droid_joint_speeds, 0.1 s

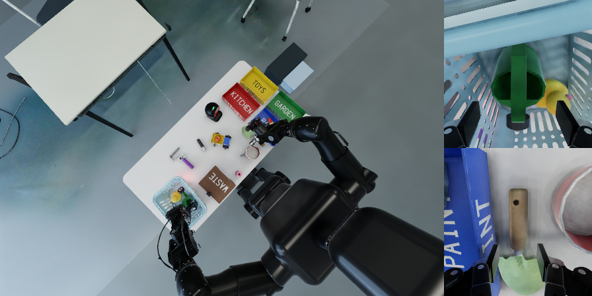R joints 98 -4 -58 76 3 23 -27, 337 -211 54, -1 -14 -99, 4 99 -14, 48. L joints -101 43 73 -83 54 -11 -13, 360 395 103, 26 -7 -96, 26 97 0, 84. Camera 385 66 1047, 7 -7 -100, -71 -71 0

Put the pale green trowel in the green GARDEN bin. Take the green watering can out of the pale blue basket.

[0.00, 0.00, 0.00, 0.00, 0.00, 0.00, 0.00, 0.44, 0.01, -0.01, 0.00, 0.00, 0.00, 0.00, 0.00, 0.02]
